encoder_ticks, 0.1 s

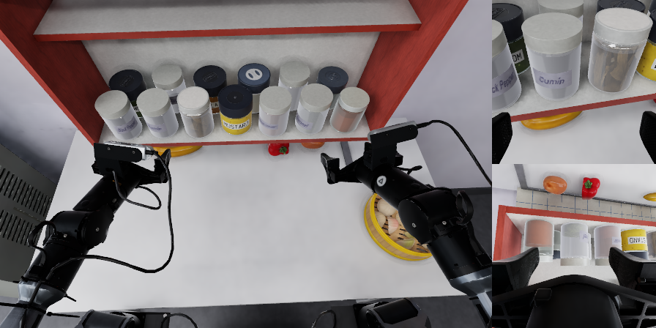R joints 13 56 -51 -1 32 5, 315 -223 292, 81 20 -55, -24 97 0, 98. L joints -9 57 -43 -11 12 8, 335 220 293, 89 -20 -40, -21 -98 2, 98. Camera -5 1 803, 51 -1 -86, -3 -100 -1
2194,2686,1472,2037,2407,2103,98,1941,2701,1554,1925,2186,2137,98

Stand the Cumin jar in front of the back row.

2194,2686,1472,2037,2407,2103,100,1924,2675,1550,2038,2251,2028,100
